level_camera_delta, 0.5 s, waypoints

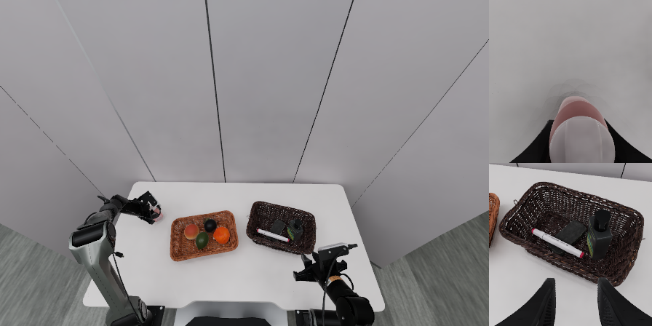R 219 729 226, -16 65 74, 98 1 21, 32. L -438 937 495, 30 90 31, 71 0 -70, 30. Camera 1000, 0 75 66, 100 -1 0

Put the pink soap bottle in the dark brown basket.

R500500500500500500501 L500499501500500500470
